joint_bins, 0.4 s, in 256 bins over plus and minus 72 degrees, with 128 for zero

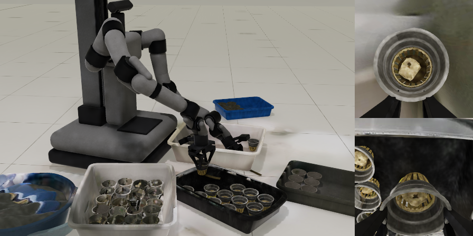R joints -56 40 -76 -75 -47 -27 -46, 454 -192 138, 10 -1 -99, 36 93 3, 54. L joints -3 1 -13 -74 0 36 -2, 553 99 35, 63 -14 -77, -24 -97 -1, 22. Camera 890 -1644 893, -33 88 -34, 94 35 0

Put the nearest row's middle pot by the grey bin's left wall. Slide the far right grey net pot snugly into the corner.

126 129 128 127 130 127 127 36 128 128 128 128 128 128 128 64
